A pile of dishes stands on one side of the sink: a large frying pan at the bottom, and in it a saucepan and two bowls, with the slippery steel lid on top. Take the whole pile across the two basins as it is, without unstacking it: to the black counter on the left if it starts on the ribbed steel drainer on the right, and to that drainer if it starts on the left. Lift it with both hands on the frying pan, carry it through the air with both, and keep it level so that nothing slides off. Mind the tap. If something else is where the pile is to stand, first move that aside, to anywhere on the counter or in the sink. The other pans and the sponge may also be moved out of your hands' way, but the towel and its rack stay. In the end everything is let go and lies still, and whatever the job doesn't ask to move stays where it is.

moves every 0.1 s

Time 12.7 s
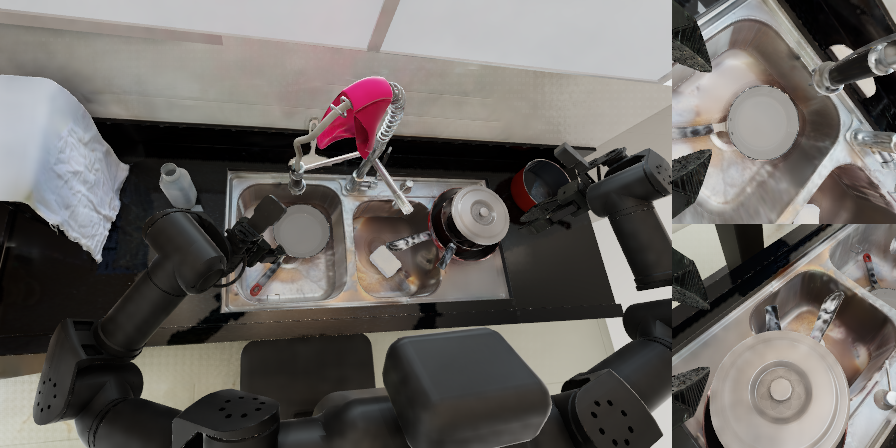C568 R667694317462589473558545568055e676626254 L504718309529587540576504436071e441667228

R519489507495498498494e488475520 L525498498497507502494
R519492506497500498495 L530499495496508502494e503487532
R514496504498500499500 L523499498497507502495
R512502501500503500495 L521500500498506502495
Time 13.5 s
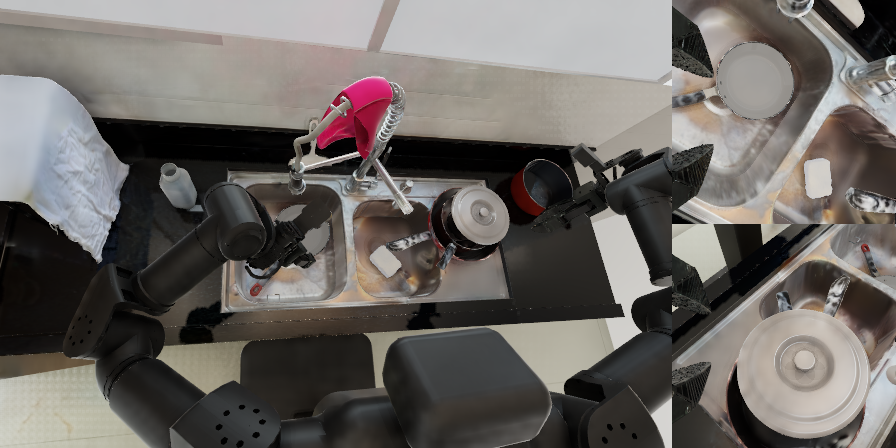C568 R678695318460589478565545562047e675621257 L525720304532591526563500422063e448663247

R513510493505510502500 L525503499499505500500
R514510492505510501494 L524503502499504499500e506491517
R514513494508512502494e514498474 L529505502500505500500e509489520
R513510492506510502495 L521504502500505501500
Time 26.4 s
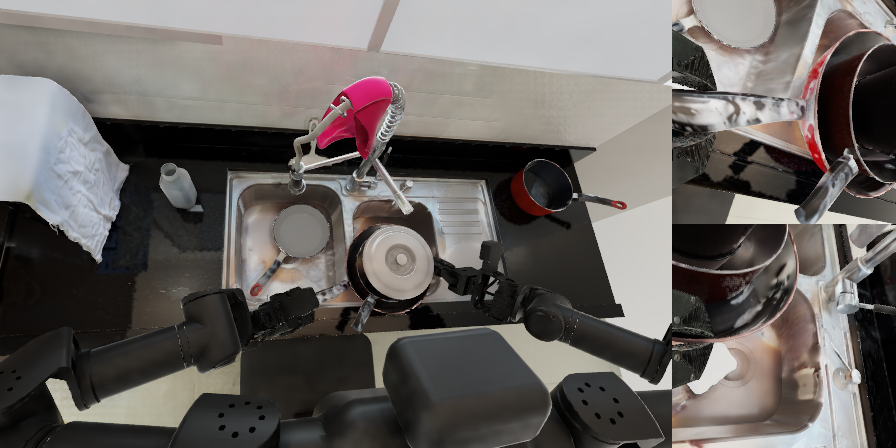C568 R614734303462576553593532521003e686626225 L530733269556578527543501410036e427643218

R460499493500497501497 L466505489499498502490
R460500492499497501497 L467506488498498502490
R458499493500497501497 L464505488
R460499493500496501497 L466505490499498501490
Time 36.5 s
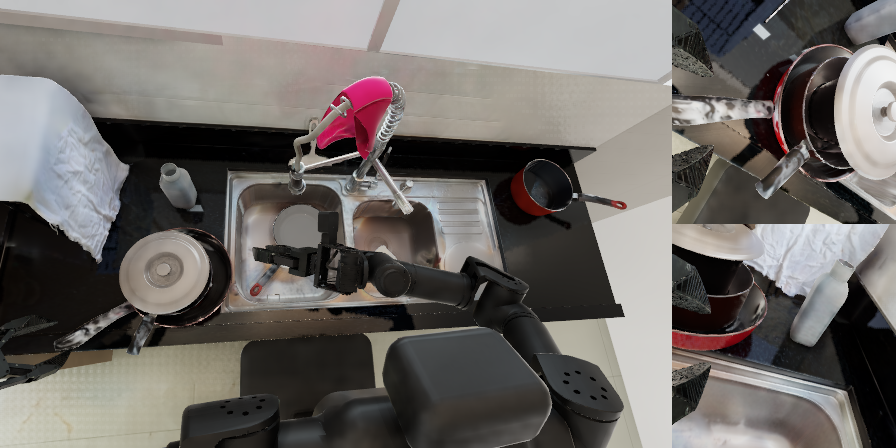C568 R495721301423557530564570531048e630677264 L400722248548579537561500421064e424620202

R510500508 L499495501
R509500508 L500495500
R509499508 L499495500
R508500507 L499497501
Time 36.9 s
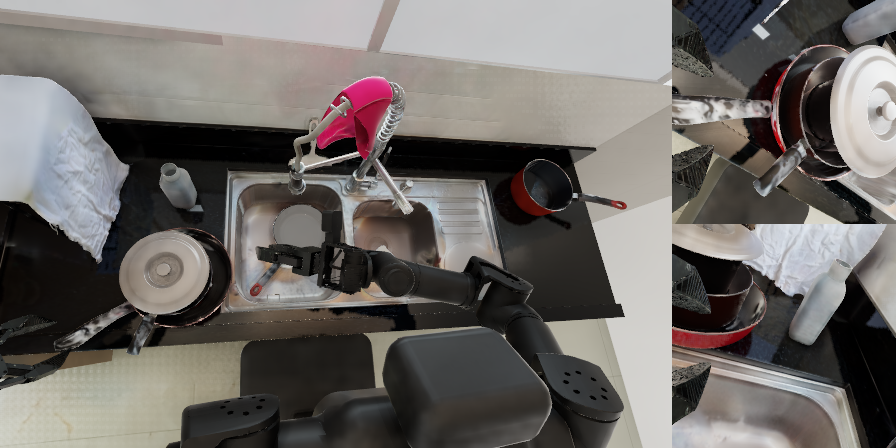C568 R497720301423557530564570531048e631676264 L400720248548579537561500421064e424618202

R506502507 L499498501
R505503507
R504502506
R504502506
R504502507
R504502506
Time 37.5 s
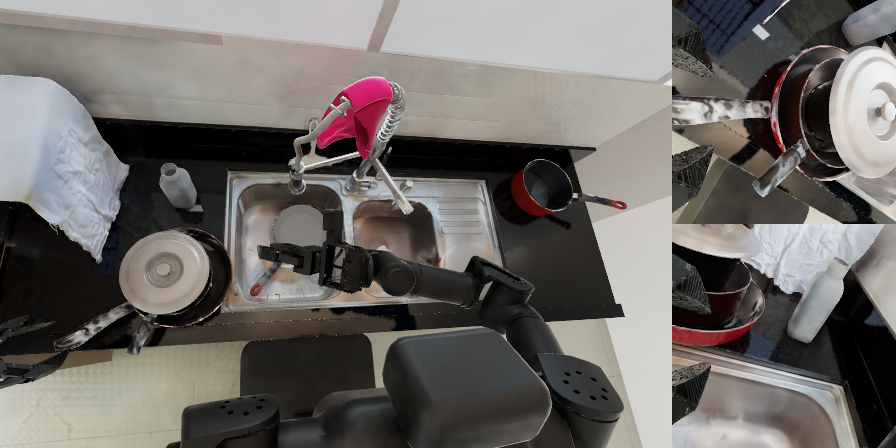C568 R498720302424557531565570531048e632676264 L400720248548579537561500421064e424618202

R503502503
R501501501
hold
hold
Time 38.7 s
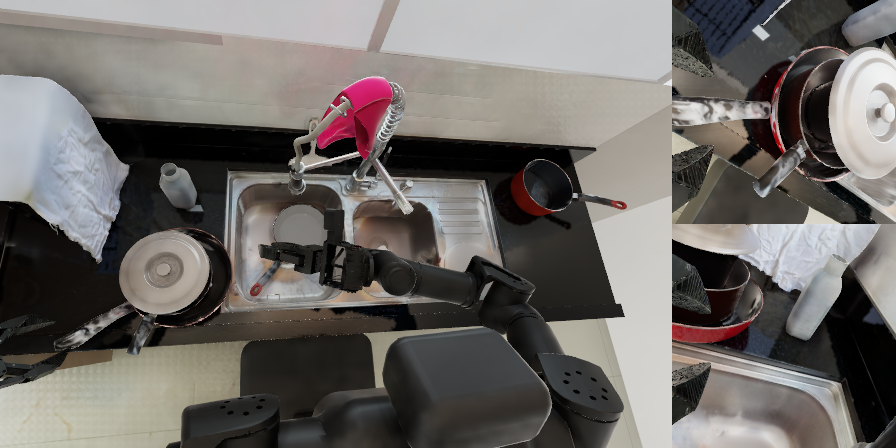C568 R499720303424558531565569531048e632676264 L400720248548579538561500421064e424618202

hold
hold
hold
hold
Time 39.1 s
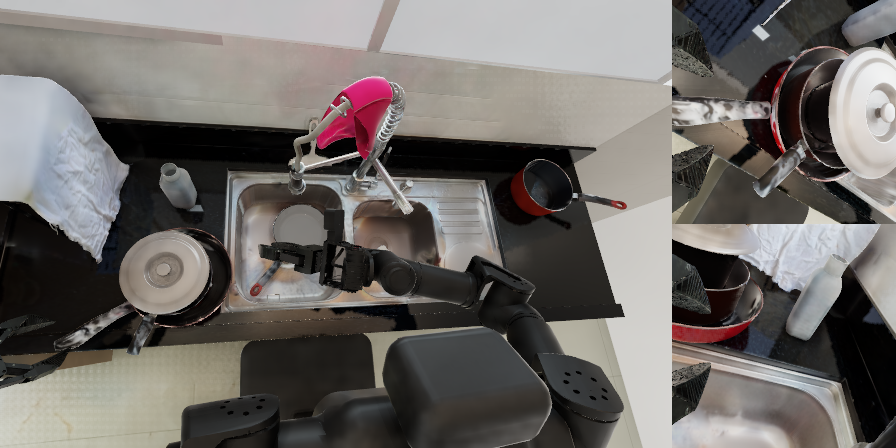C568 R499720303424558531565569531048e632676264 L400720248548579538561500421064e424618202

done
